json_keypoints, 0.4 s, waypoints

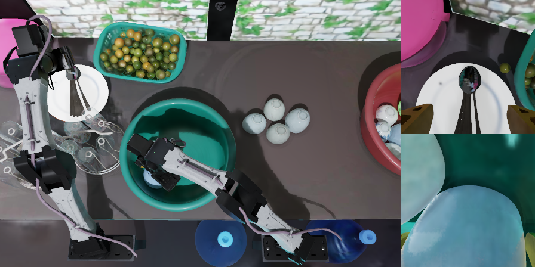R 236 142 28, -8 18 -98, -62 -78 -9, 93. L 557 449 230, 59 18 -79, 31 -95 1, 62. Camera 26 -8 1084, 32 0 -95, 0 -100 0
{"right": {"points": [245.8, 120.2, 145.4, 271.5, 185.6, 32.9, 201.4, 97.7, 22.4]}, "left": {"points": [486.3, 426.6, 324.1, 569.9, 409.7, 230.3, 544.6, 487.9, 229.6]}}

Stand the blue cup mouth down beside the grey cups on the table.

{"right": {"points": [244.2, 116.7, 150.5, 272.0, 184.7, 39.8, 201.1, 96.4, 26.5]}, "left": {"points": [486.4, 426.7, 324.1, 570.1, 410.1, 230.3, 544.7, 488.5, 229.8]}}
